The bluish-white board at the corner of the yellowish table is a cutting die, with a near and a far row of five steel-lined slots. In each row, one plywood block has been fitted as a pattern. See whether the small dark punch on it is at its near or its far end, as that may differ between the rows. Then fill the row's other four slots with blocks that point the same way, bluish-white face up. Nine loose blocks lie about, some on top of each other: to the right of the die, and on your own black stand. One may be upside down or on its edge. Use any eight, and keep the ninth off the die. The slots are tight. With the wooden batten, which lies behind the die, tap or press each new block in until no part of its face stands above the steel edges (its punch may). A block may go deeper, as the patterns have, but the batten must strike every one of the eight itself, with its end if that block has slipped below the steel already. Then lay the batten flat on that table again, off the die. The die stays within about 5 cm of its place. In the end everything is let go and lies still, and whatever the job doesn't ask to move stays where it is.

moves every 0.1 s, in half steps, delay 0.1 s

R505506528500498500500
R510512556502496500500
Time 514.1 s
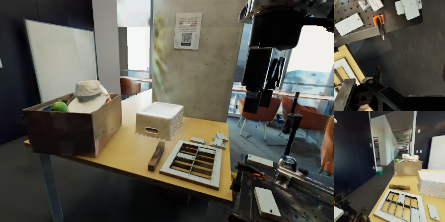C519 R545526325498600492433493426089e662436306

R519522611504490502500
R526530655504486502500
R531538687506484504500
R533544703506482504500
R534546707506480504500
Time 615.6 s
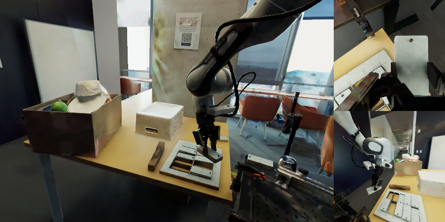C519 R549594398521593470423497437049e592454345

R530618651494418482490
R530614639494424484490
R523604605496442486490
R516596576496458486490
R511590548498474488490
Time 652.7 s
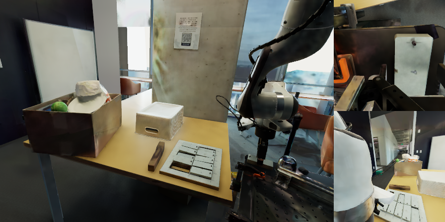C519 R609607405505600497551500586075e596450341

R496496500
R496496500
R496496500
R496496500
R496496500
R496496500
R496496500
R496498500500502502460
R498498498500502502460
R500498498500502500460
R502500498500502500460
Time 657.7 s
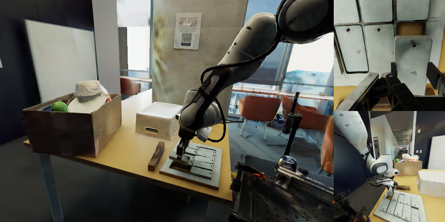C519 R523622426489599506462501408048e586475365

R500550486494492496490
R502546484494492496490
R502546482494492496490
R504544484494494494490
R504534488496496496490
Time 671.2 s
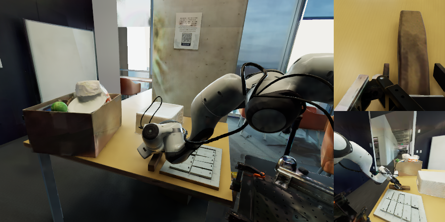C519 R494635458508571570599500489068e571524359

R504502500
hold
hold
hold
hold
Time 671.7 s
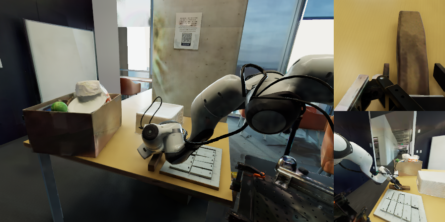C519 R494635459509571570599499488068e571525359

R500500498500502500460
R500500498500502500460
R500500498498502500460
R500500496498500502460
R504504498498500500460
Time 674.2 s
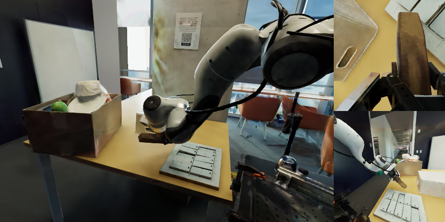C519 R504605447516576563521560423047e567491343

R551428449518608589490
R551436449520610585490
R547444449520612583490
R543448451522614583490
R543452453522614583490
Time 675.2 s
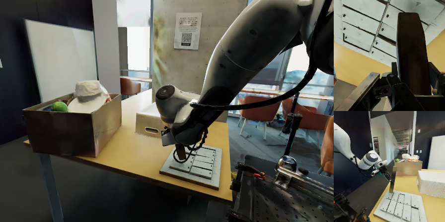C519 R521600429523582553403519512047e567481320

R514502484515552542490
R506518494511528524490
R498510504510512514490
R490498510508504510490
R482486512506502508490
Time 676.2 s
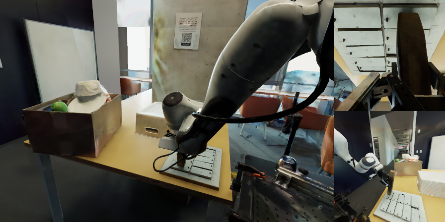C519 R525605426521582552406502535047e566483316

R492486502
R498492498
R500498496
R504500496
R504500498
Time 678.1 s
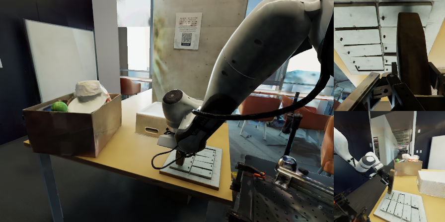C519 R524605426520583552407501536047e567482316

R494536504
R490536506
R488538510
R488534510
R488532510
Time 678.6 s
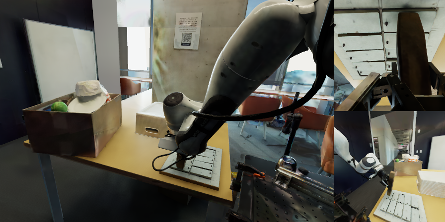C519 R525607425520584550407501536047e566483318

R490530510
R490528510
R484528498
R480526485
R484520486
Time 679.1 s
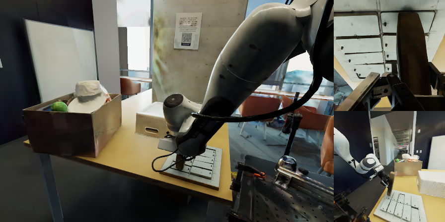C519 R524610425519585550407501536047e566484318

R488512488
R490510490
R490510490
R490510490
R490510492
R492510492
R492510492
R492510492
R492510492
R492510494
R492510494
R492510494
R492510494
R492510494
R492510494
R492468494
R492426494
R507412532
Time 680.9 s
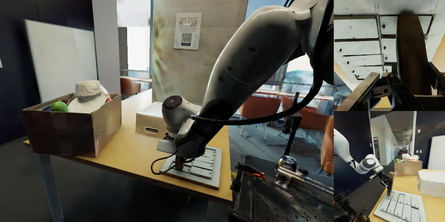C519 R522609424519584550406500534047e566484319

R532402575
R551436597496502498490
R561474604494500498490
R548508575492500498490
R523530543494496500490
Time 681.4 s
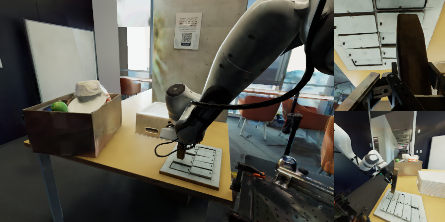C519 R528602437519584550407499537047e567481323

R504532518
R496526508
R496522510
R498520516
R502520518
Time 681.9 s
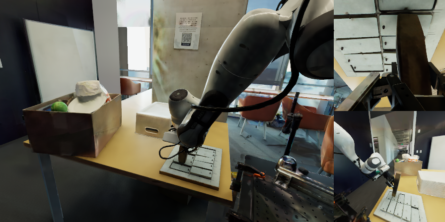C519 R528608437518585549406500535047e566484328

R502524518
R504518518
R506510516
R506510514
R506510514
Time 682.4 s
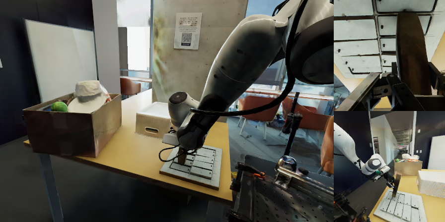C519 R527610438518585549406500535047e566485328

R502510502
R496510492
R496510490
R496510492
R496510492
R496510492
R496510492
R498510492
R496510492
R496510492
R498510492
R498510492
R498510492
R498510492
R498510492
R498468492
R498426492
R513410532
R532398573500500498490
R561420618
R578446650498502494490
R572478644498500494490
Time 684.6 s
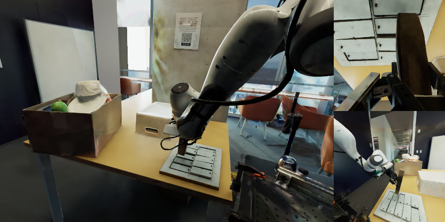C519 R531600450517584551406498535047e568483333

R557500626
R528524579500496496490
R507538544500494496490
R493536520502494496490
R492530512502494496490
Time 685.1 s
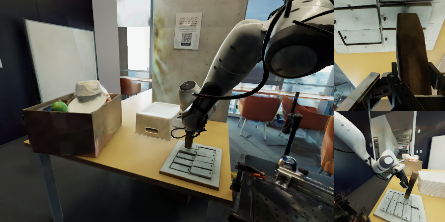C519 R539604464518585549407499537047e569486345

R494520512504496496490
R498514514
R500516514
R504520514
R506516514
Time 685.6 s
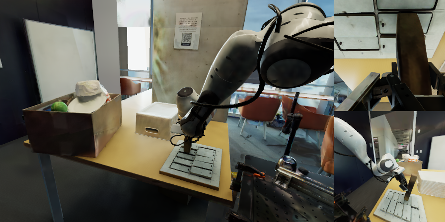C519 R537610464519585550406500534047e568491346

R508510512
R506508510
R506508510
R500508494
R495508480
R497508480
R497508480
R497508480
R497508480
R497508480
R497508480
R497508480
R497508480
R497508480
R497508480
R497508480
R497508480
R497508480
R497466480
R496424482
R511410520
R534398563504502498490
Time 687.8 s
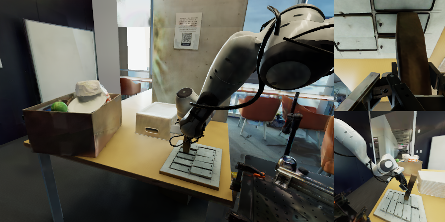C519 R535608465518584551406500534047e568491346

R554428587
R561464600
R544500571498498494490
R523524543498498494490
R504530518500496492490
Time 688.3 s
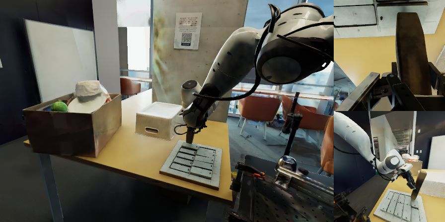C519 R544603478518584552407497537047e571490353

R494526506500494492490
R492518506502494494490
R496512508
R498514508
R502518508
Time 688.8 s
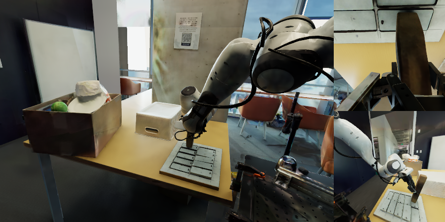C519 R542610478519583552406500535047e570495355

R504512508
R504510506
R504510506
R504510506
R496510488
R491510470
R491510470
R491510470
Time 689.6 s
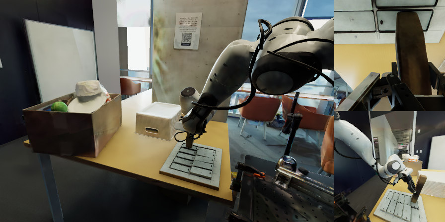C519 R542610478519583552406500534047e570496355

R495508474
R497508478
R497508478
R497508478
R497508478
R497508478
R497508478
R497508478
R497508478
R497508478
R497508478
R497466478
R497424478
R504408436
R515394396498502500490
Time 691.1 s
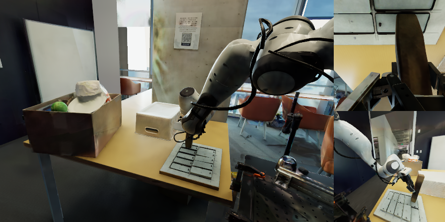C519 R540609477519583553406500533047e569494352

R532414349
R545438315494504500490
R554460297494504502490
R560472292494504502490
R562474296494502502490
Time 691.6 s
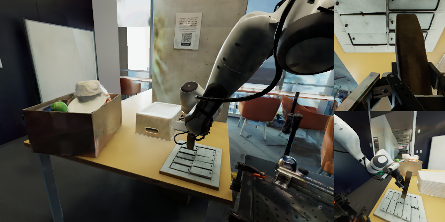C519 R541601449519583552406500534047e569480332

R561472302492502502490
R555482329492502504490
R550492357494504506490
R540508409494504506490
R533520453496504504490
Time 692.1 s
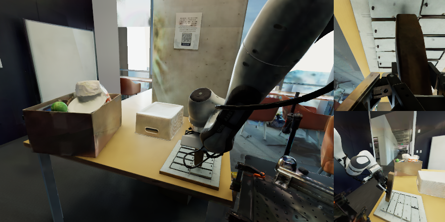C519 R546603419519584550406501533047e572473313

R524520483
R518518496
R514518502
R510518502
R506520502
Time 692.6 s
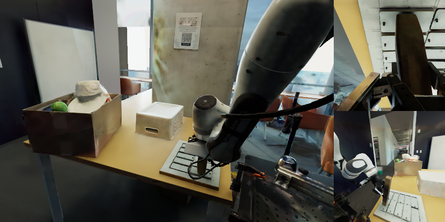C519 R549608417519585549406501534047e571474313

R504522502
R500514502
R498506504
R498506502
R498506502
R492506490
R489506478
R489506478
R489506478
R489506478
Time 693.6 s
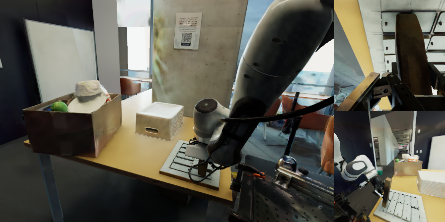C519 R549610417519585549406501534047e570475313

R489506480
R490506482
R490506484
R490506484
R490506484
R490506484
R490506484
R490506484
R490506484
R490506484
R490506484
R490464484
R490422484
R505408522
R530402561
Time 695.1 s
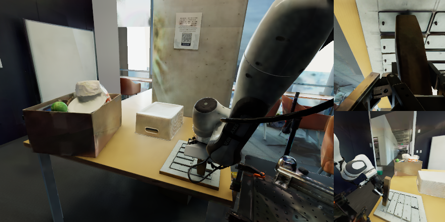C519 R547606417518584551406499533047e571474313

R550440577492504502490
R560478584490502500490
R545510555488498500490
R519528529492496500490
R500530504494494500490
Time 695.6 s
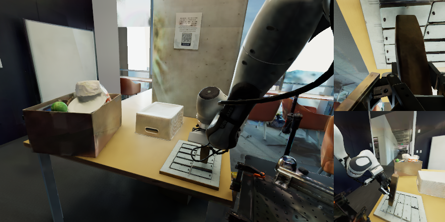C519 R554603430519585549407499537047e572472320

R492524496496492500490
R494520498498492498490
R498516504
R498518506
R496520506
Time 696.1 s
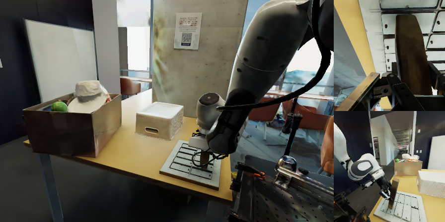C519 R555610429519586547407501536047e571474324

R494512508
R492506508
R492506506
R490506506
R486506496
R482506486
R484506486
R484506486
R484506486
R484506486
R484506486
R484506486
R484506486
R484506486
R484506486
R484506486
R484506486
R484506486
R484506486
R484464486
R484422488
R499408524
R522402561
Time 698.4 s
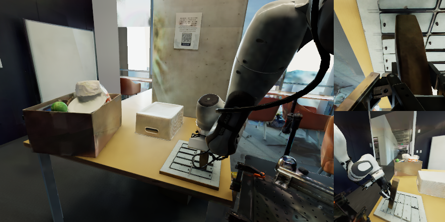C519 R553608430518585549406500535047e570475324

R546440577
R554476583492500498490
R540508557492498498490
R519528529494496498490
R500528508496494498490
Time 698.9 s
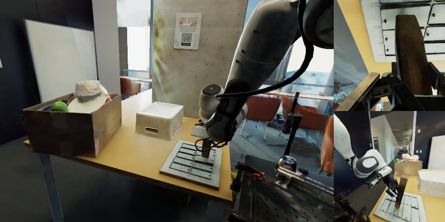C519 R559603442518586548407499537047e572472331

R494526500498494498490
R494520502500494498490
R498518506
R500518508
R498520508
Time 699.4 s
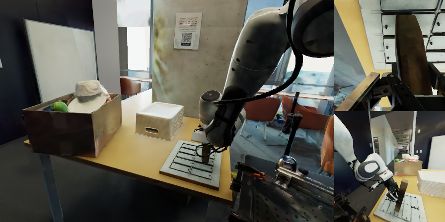C519 R559610441519586547407501536047e571476334

R496512508
R492506506
R492506506
R492506506
R488506496
R486506488
R486506488
R486506488
R486506488
R486506488
R486506488
R486506488
R486506488
R486506488
R486506488
R486506488
R486506488
R486506488
R486506488
R486464488
R486424488
R499408524
R522400561
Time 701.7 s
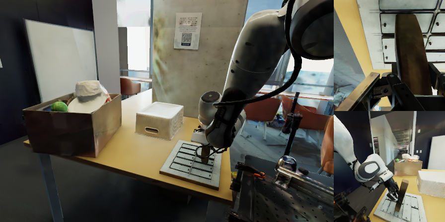C519 R558608442518585549406500534047e571476335

R544438577
R552474583
R538508557494498496490
R519528529494496496490
R502530510498494496490
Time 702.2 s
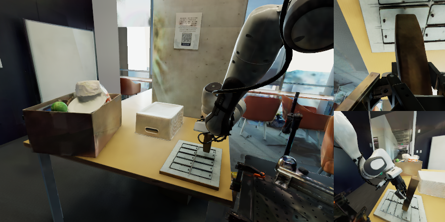C519 R564603455518586548407499537047e574474341

R494526502500494496490
R496520504500494498490
R498518508
R500516510
R496518510
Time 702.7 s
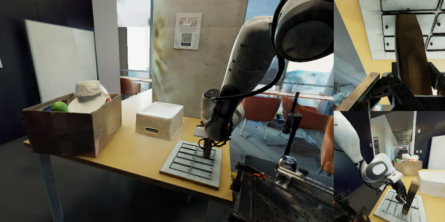C519 R564609454519586547407501536047e573478344

R494512510
R492508508
R492508506
R490508506
R488508496
R484506488
R484506488
R484506488
R484506488
R484506488
R484506488
R484506488
R484506488
R484506488
R484506488
R484506488
R484506488
R484506488
R484506488
R484478488
R484450488
R476416487502494498490
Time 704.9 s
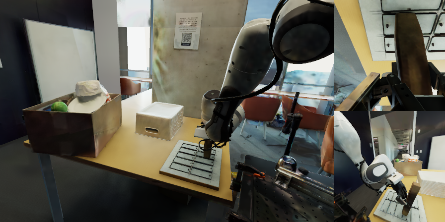C519 R564610455518586548407500536047e573478344

R472382489500494496490
R460390489493464476490
R452410487485436454490
R436442490482410435490
R424462500482398425490
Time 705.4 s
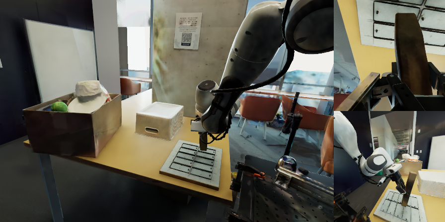C519 R552598454518584551402515510047e573474339

R416472508482392421490
R408480511482388419490
R405486519484386418490
R407490525484386418490
R411494530484388416490
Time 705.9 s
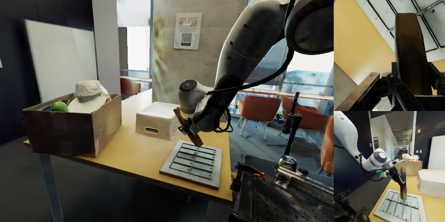C519 R533597453519581556436553445046e573476340

R411496532484390414490
R413498534486392410490
R415500534487394408490
R415504534487394404490
R415508534489394404490
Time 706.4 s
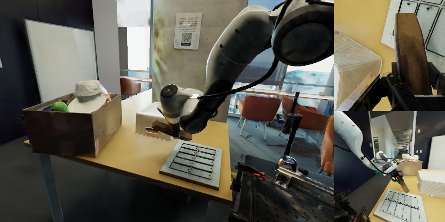C519 R518601453520578559508559420046e571482346

R413510536489396404490
R413512536489396404490
R419516536491398406490
R425520536490400410490
R441530534496424430490
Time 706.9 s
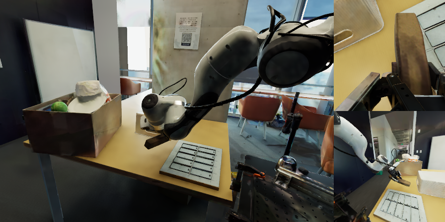C519 R503607454521574564581524446046e569496352

R453538533499448450490
R467552531505470470490
R477562527507482480490
R485568526508490488490
R489570524508492490490
